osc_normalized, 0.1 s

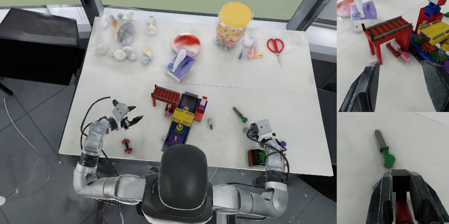R 321 -322 64, 80 19 -57, 35 -92 18, 17. L 296 178 159, 63 -68 -38, -73 -68 0, 45. Camera -41 37 993, 39 2 -92, 9 -100 2

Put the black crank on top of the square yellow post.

[-0.033, 0.074, 0.022, -0.049, -0.011, 0.046, 0.99, 0.000, 0.000, 0.000, 0.000, 0.000, 0.000, -0.08]
